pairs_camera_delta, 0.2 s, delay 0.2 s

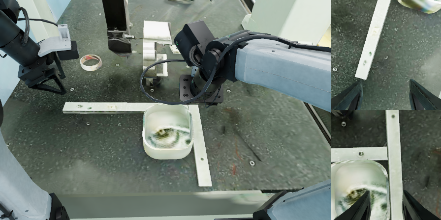R 81 -32 560, -5 22 97, 100 4 4, 41. L -269 -73 522, 32 52 79, 33 72 -61, 60. Camera 553, 4 -64 -77

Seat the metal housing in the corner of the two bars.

R: position x=+6 y=-24 z=-24 rotation rx=-2.9 ry=+0.7 rz=-2.2 grip=+4 | L: position x=+0 y=+0 z=+0 rotation rx=-0.1 ry=+0.0 rz=+0.0 grip=+1
